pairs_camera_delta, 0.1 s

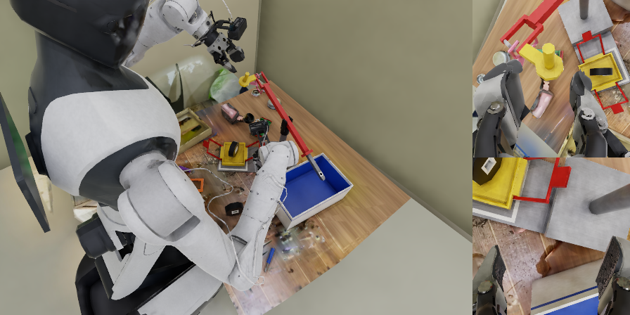R 115 -19 941, -4 -7 100, 97 -26 2, 94. L 1 -331 848, 69 51 51, -39 86 -33, 42. Camera 919, 0 -58 -81

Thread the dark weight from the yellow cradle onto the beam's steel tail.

R: position x=-20 y=-11 z=+17 rotation rx=-3.0 ry=-5.2 rz=-7.9 grip=-1 | L: position x=+0 y=+0 z=-1 rotation rx=-0.3 ry=+0.1 rz=+0.0 grip=-1
